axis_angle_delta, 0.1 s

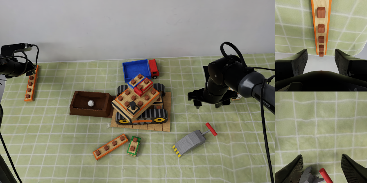R 347 -205 98, 9 -5 -99, -1 -100 5, 57. L 533 509 67, 49 7 -87, -14 99 0, 54. Camera 13 -3 711, 54 5 -84, 1 -100 -5

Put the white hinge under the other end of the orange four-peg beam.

right position: 2.5 -3.0 0.2; rotation: 0.47 -0.45 0.76 4.1; gripper: 5.7
left position: 0.0 0.0 0.0; rotation: -0.65 -0.59 0.48 0.1; gripper: 5.5
